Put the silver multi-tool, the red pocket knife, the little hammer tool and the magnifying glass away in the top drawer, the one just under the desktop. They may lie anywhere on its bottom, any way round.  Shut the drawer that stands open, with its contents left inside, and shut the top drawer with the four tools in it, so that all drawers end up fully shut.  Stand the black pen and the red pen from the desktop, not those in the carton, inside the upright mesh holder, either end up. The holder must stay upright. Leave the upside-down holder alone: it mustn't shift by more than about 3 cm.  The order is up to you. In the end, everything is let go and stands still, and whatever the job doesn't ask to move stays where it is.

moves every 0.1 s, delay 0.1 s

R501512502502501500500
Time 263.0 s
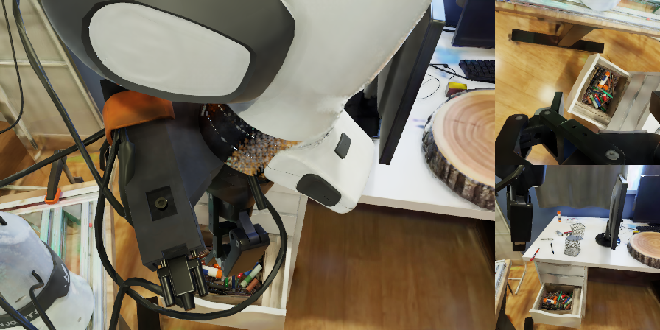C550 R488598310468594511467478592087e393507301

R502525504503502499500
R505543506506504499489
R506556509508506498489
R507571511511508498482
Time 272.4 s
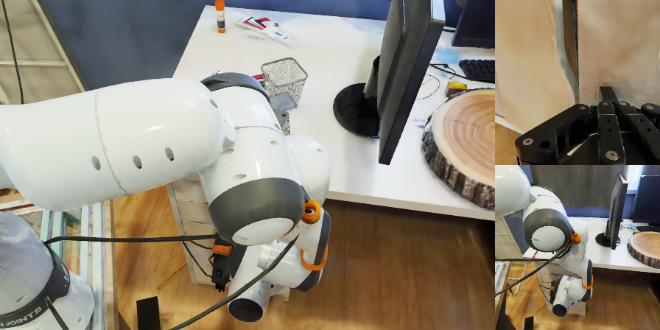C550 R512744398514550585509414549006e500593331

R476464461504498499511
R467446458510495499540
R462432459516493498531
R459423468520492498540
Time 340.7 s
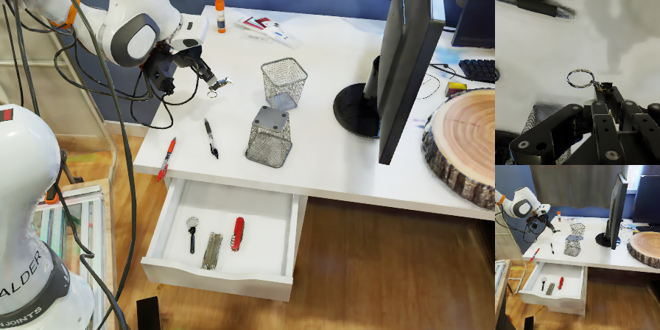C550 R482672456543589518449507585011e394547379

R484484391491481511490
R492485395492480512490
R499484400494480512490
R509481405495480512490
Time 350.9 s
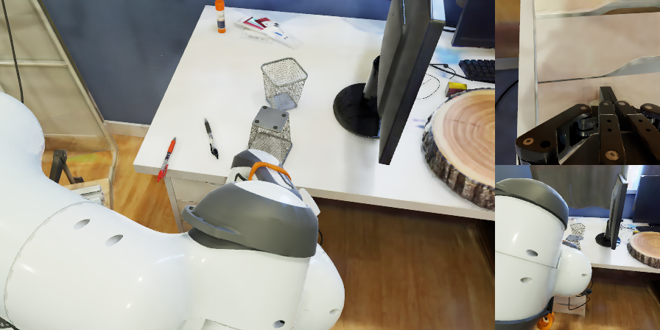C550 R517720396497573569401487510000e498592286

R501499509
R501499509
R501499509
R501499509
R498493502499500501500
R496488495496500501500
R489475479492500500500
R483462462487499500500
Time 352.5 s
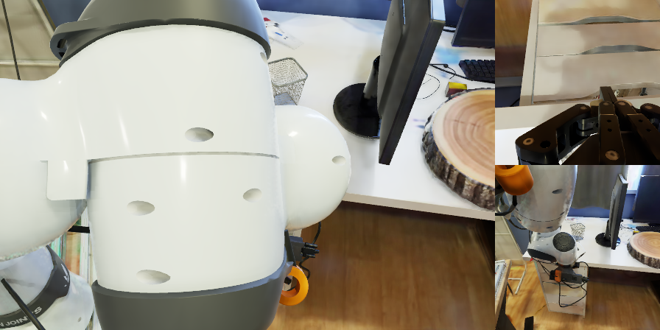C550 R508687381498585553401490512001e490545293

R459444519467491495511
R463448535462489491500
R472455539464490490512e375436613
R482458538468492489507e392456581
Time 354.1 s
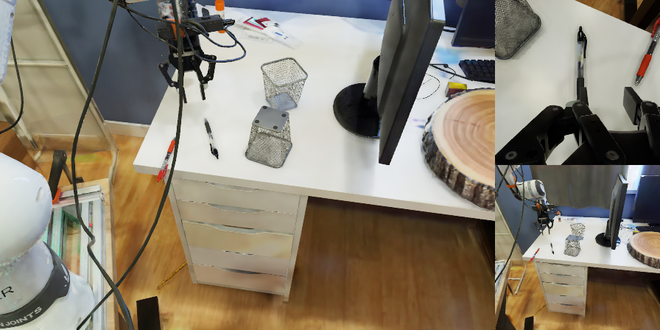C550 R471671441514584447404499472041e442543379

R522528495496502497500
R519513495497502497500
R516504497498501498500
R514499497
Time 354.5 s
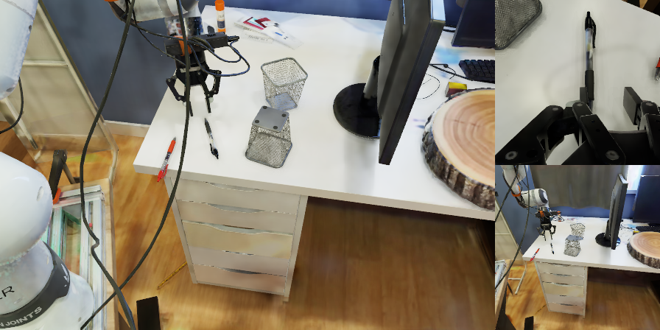C550 R473679440514582445404498473041e443551383

R514497496
R513497494
R513498493
R513498493
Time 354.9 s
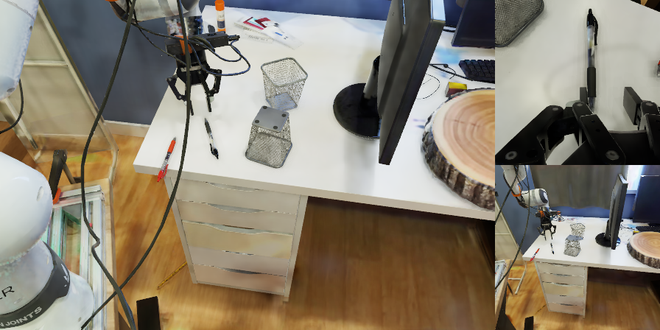C550 R473679441514583446404499473041e443551383

R513498493
R513498493
R513498493
R513498493
R511499494
R508500496
R504500498
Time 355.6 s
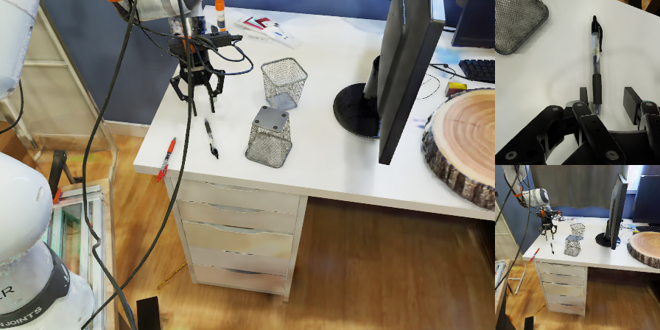C550 R476678439515582444404499474041e444551383

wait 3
R501508497
R502515495500501500500
R502520494
R503522494
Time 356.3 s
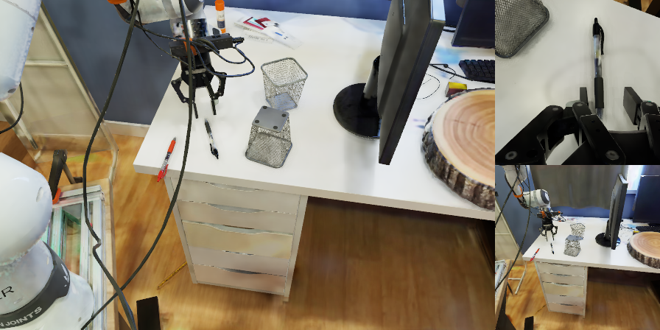C550 R476680438514581443403499474041e444552384

R503520498
R502517501503501499500
R502514503503501499500
R501512504503500499500
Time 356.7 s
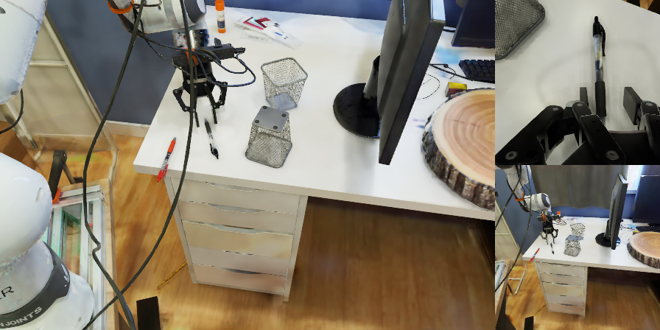C550 R477685436514580442403498475041e445555384

R501512505503500499500
R501513505503500499500
R501511505503501499460
R501508505503501499460
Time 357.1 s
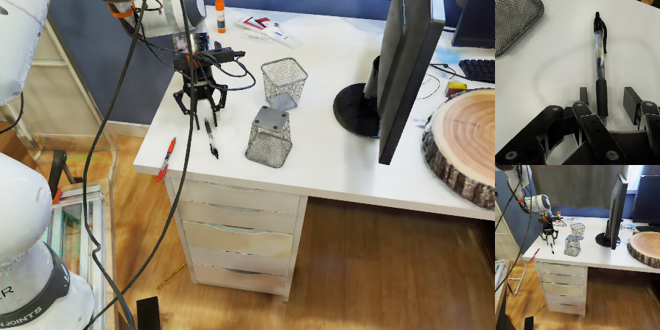C550 R477687436514580442403499474040e445556385

R501506505503501499460
R500506504503500500470
R500506503503500500479
R500506503503500500489
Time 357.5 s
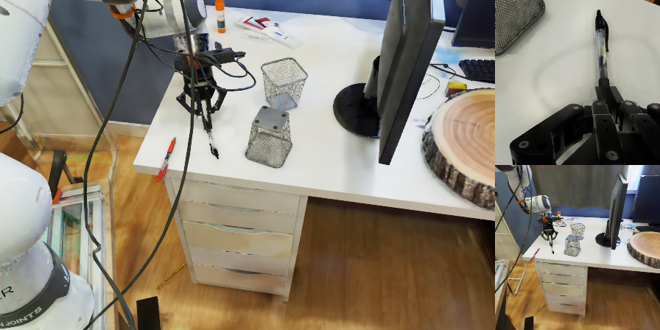C550 R477687436515580442403499474010e445557385

R499506503503500500490
R499506503503500500490
R500506503503500500490
R500506503503500500490
R499506503503500500490
R499506503503500500490
R500506503503500500490
R500506503503500500490
R499506503503500500490
R499506503503500500490
R499506503503500500490
R500506503503500500490
R500506503503500500490
R500506503503500500490
R499506503503500500490
R499506503503500500490
R499506503503500500490
R500506503503500500490
R499506503503500500490
R498497506503500500490
R497488509503500500490
R500469515506502500490
R502451519509503500490
R513433523518507499490
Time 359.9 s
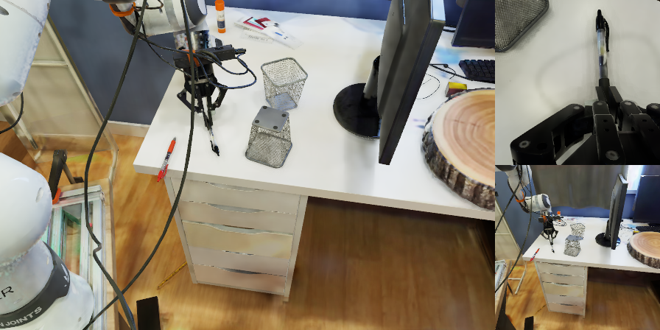C550 R478685439515582444403501474010e445555384

R523422524526511500490
R531421519532515501490
R535423511535516501490
R536429506536517501490
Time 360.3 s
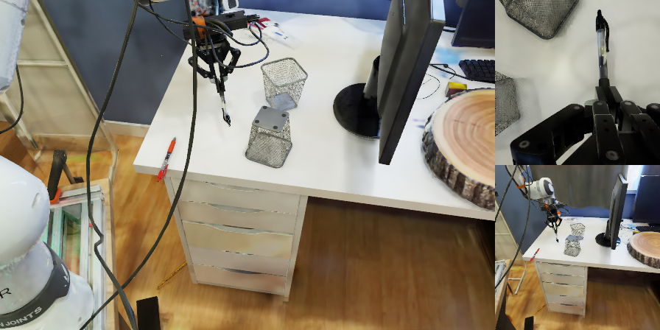C550 R488665451514593466402510484010e447541376

R533435504536517501490
R530439504537516501490
R530442505537516500490
R530445505537516500490
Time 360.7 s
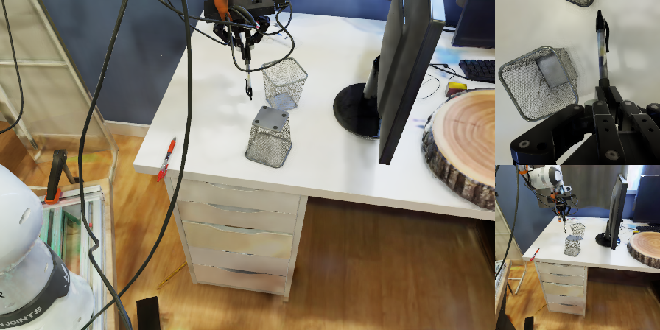C550 R504646458515599503401514505010e450526362

R530446506536516501490
R530451507536515501490
R531454508535514500490
R529464507531512499490
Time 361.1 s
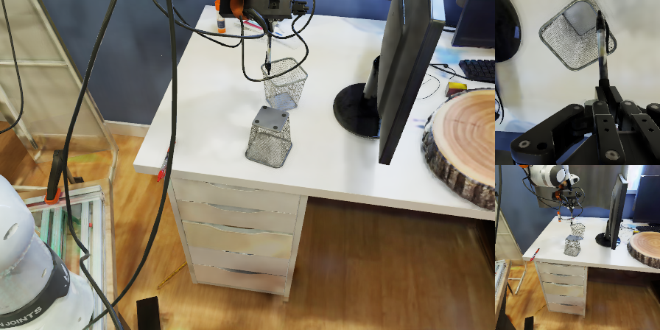C550 R518631464520590538404510527010e452520353

R527472505528511499490
R521489504522508499490
R517504504518507499490
R510516502511504500490
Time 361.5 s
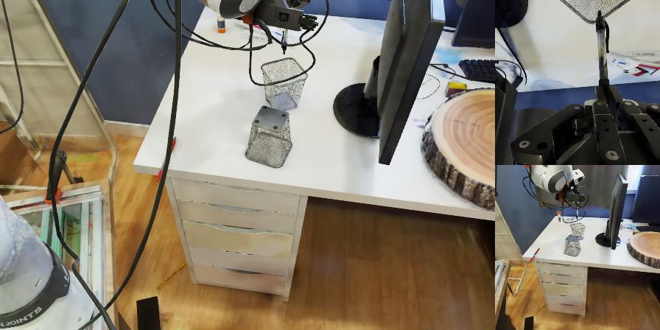C550 R527623467528575559408503540009e459520348

R504522501506502500490
R500516500503500500490
R498506501
R498499501
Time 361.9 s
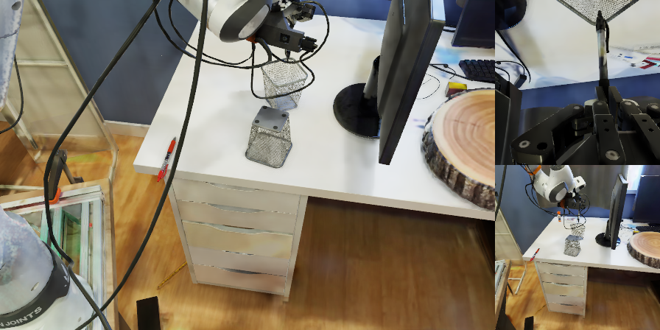C550 R529629467530571563410500543009e465525349

R499496501
R500495500
R500496500
R500496500
R500496500
R500496500
R500496500
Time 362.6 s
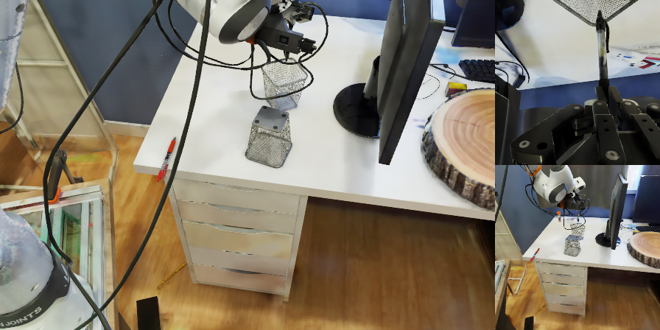C550 R529630467530571564410499543010e466525349

R500497499
R500498499
hold
hold
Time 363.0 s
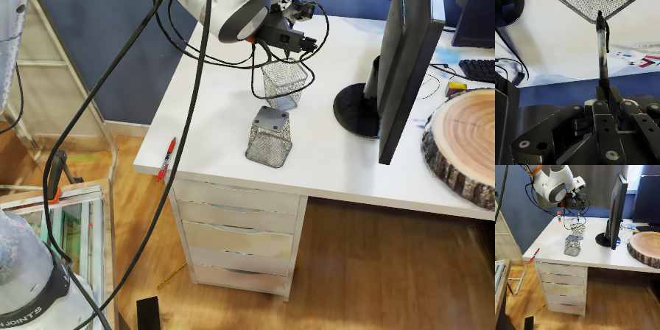C550 R529629467530571564409500542010e466525349

hold
R499507499
R499516499
R499533499
R499547499
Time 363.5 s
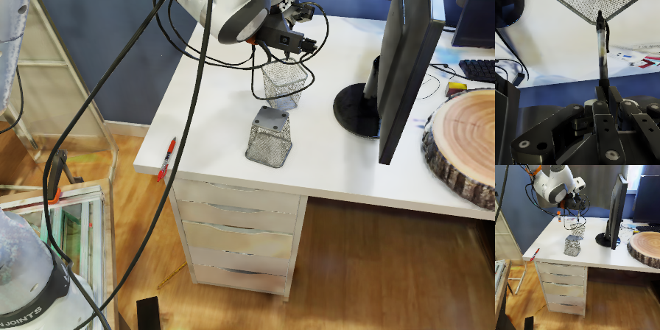C550 R529630467530571564409500542010e467527349

R500557500
R501561502
R502556504
R503550506
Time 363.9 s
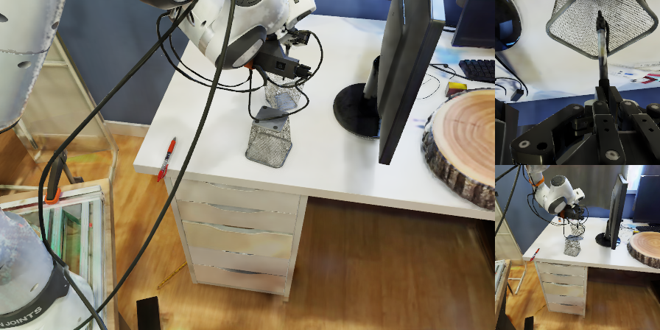C550 R528646465529571564410499543010e472534352

R504539507
R504531507
R503523507
R503518506
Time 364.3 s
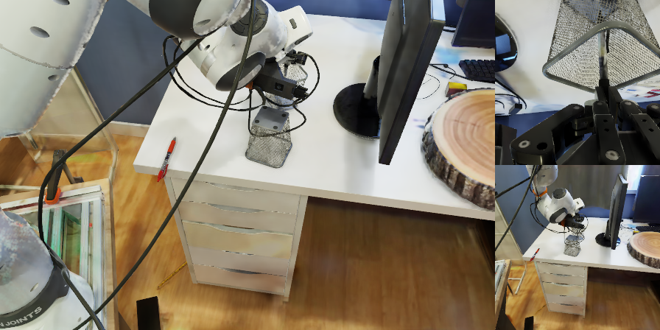C550 R528657466529571564410498543010e477543355

R502512505
R502508505
R502505504500499498516
R501503504500499498516
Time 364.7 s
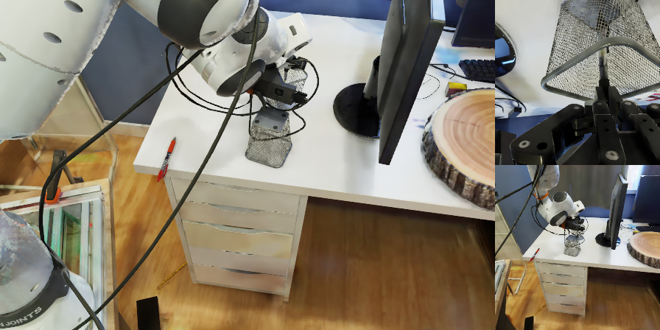C550 R529660466529571564410498543010e478545356

R501503503500499498516
R501503503500499498508
R501504503
R500504503
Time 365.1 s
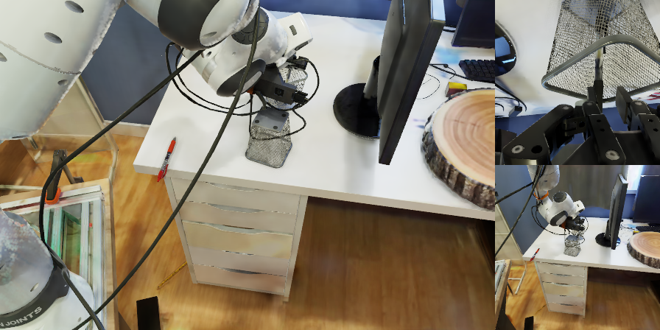C550 R529660466530571564410498543026e478546357

R500504503
R500504503
R500504503
R500504503
R500504502
R500502502
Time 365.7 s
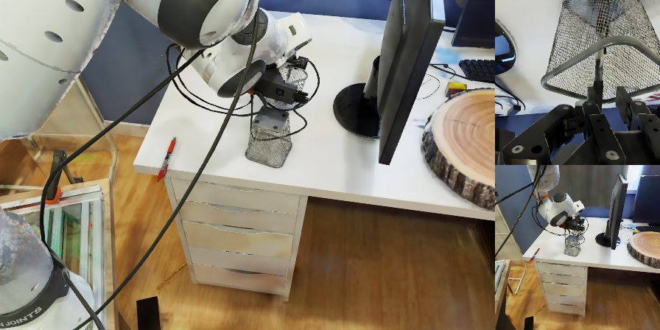C550 R529661467530570564409500542026e478546357

hold
hold
hold
hold
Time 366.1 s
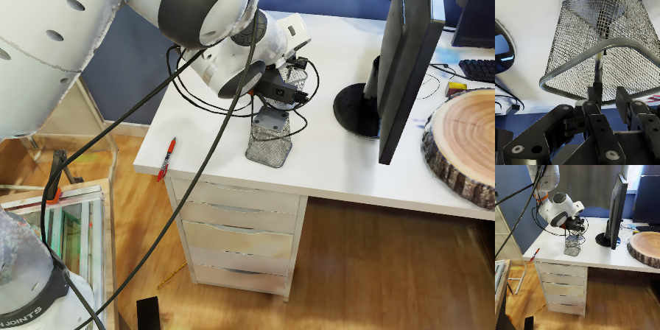C550 R529661467530570565409501542026e478547358

hold
hold
hold
R498492494
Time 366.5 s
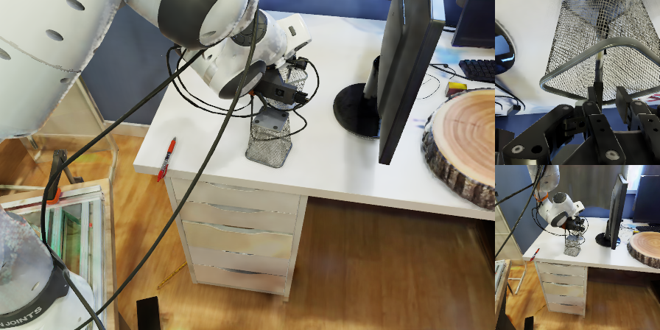C550 R529661467530570565409500542026e478547358

R496485489
R491470478
R486457468
R483451463
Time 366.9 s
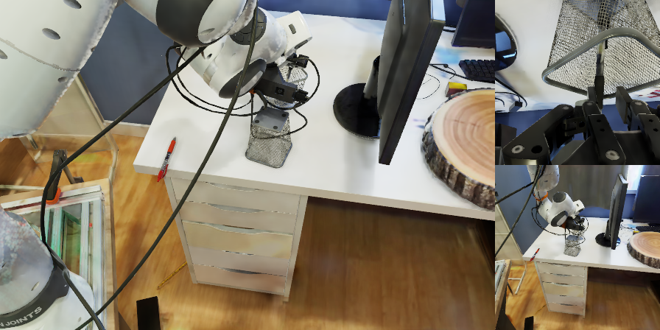C550 R529658467531569565410500543026e477544357

R481451461
R476463464494498502500
R472475467490497503500
R458491467481496506500
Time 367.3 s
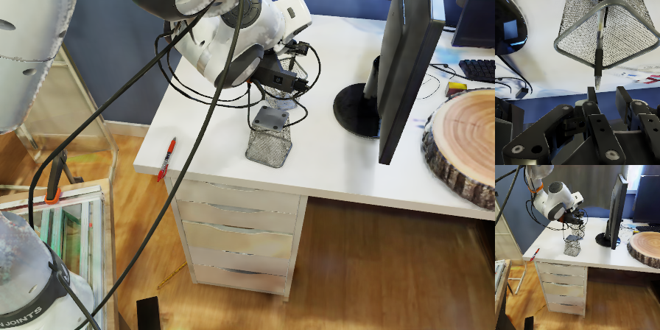C550 R527646460532569566410501543026e473533351

R449500465473496508500
R441505463468495509504
R449498470475497507500
R445499467473497508500
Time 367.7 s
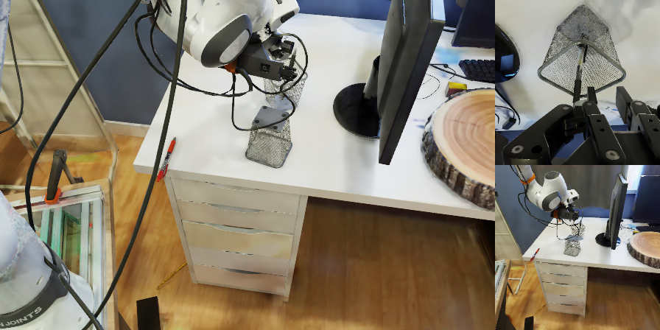C550 R515648455523584548407504538028e458523353

R442507460469496510500
R437515455463495511500
R434516456461495511505
R434516459461495511505
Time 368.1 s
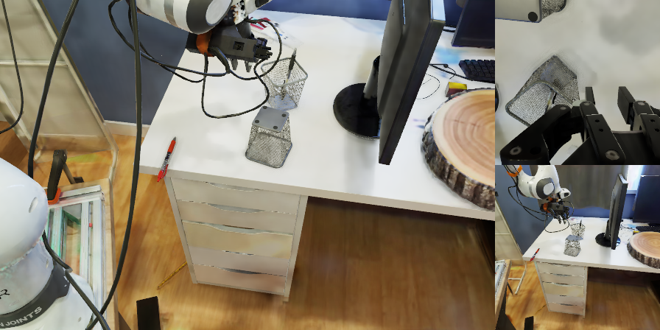C550 R497650447512597521405505532030e443518356

R436518462460494511506
R438521463460494511500
R440528466460494511500
R440534468461494511500
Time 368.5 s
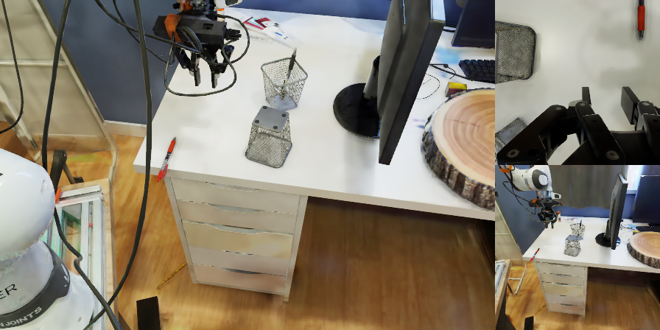C550 R477654437500598482403505524037e437520361

R446541472465494510500
R452545475469494509500
R467547480478496507500
R479546484485498506500
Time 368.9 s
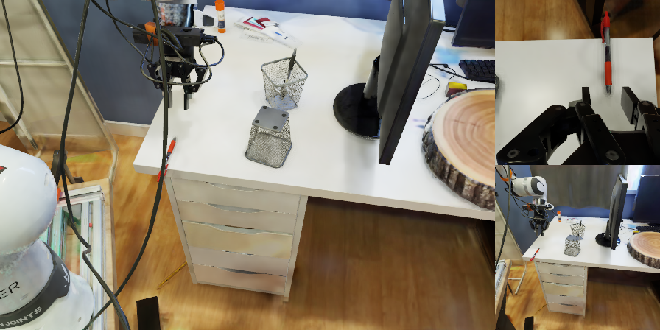C550 R461665429494587451402503518037e435530372

R488537488491499505500
R492528490494500504500
R492515494497500504500
R492506496498500504500
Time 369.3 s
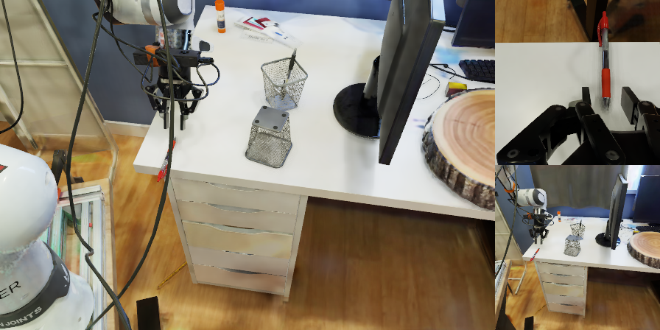C550 R458677425494583444401503516037e435539379

R492501498499500504500
R492500498499500504500
R492500497499500504500
R492500497499500504500
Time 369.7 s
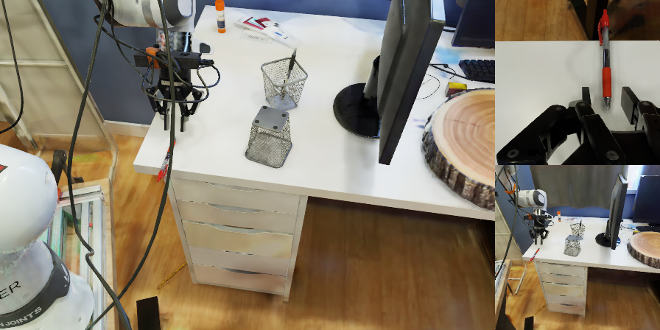C550 R458678425494582444401503516037e436541380

R492500496499500504500
R492500496499500504500
R492501496499500504500
R492501496499500504500
R492501496499500504500
R492501496499500504500
R492501496499500504500
R493500496499500504500
R494500496499500503500
R496499496498500503500
R497499496
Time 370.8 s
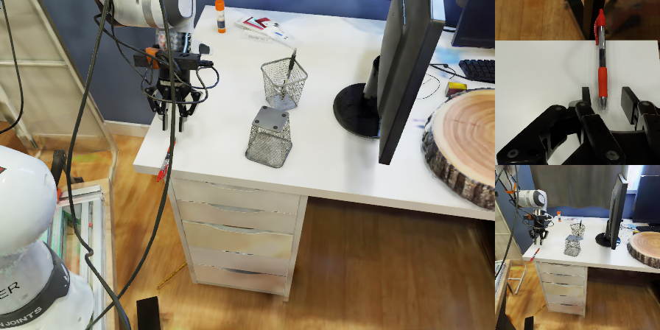C550 R457678425492582444401502517037e437541380

R497499496
R497499497
R497498497
R497498498
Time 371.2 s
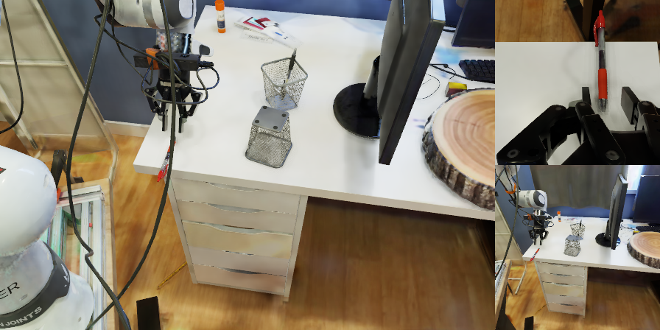C550 R457679425492582443401501517037e437541380

R498498499
R498499499
R497505495499501502500
R495512491
R494517488499502502500
R493520486500503502500
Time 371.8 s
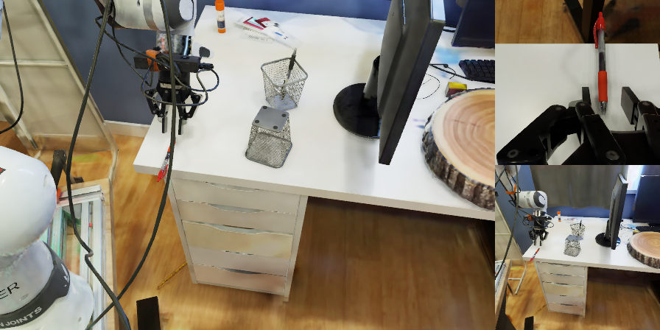C550 R457680423491581442401501517037e437542380

R494518490501503502500
R495515494502503502500
R495512497502502501500
R495510499502502501500
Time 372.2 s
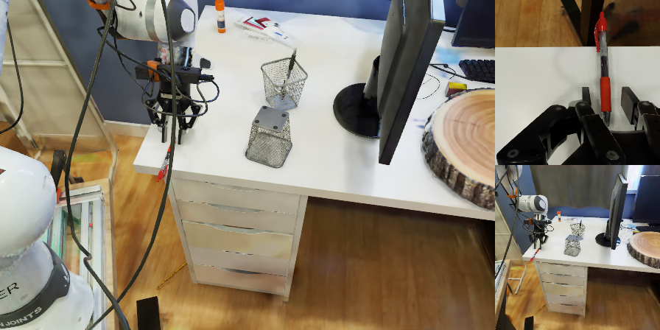C550 R457685421490580441402500518037e438544381

R494510499502502501500
R495511500502502501500
R495509500502502501463
R495506500502502501463
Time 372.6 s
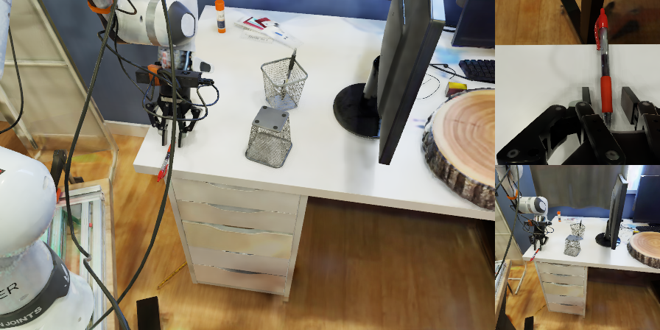C550 R456687420490580441402500518036e438545382

R496504501502502501465
R497504501502502501474
R498504501502502501484
R497504501502502501490
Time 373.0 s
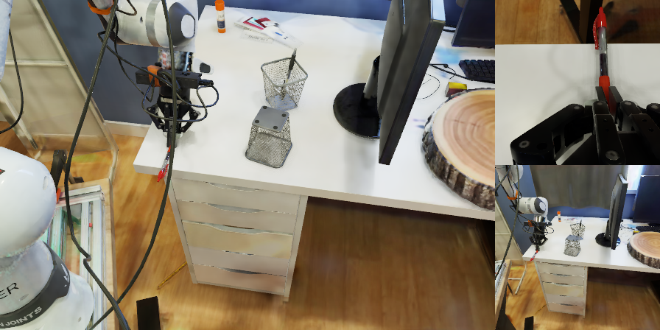C550 R456687420489580442402500518010e438545382

R497504501502502501490
R497504501502502501490
R497504501
R497504501
R497504501
R497504501
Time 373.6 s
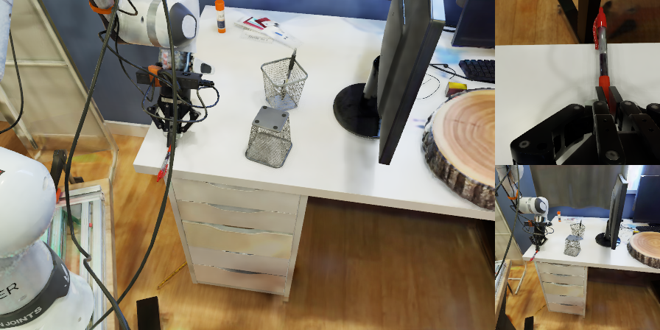C550 R456687420488580442402500519009e439545382

R497504501
R497504501
R497504501
R497504500
R497504500
R497504501
R497504500
R497504500
R497504501
R497504500
R497504500
R497504500
R497504500
R497495503
R498485505
R504470510504502498490
R510455514506504496490
R526440520513510490490
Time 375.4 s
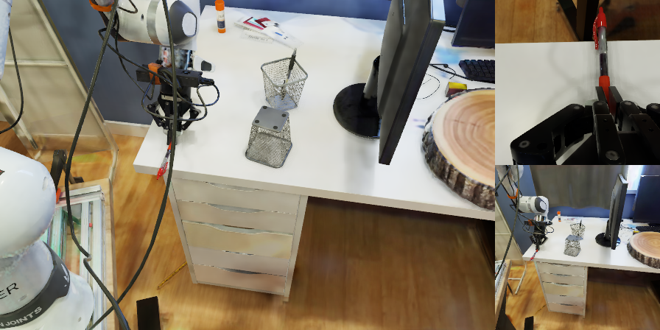C550 R456685422488582444402500520009e439543380

R539431523518515485490
R550428521522519481490
R553429518524521479490
R553434515525522478490
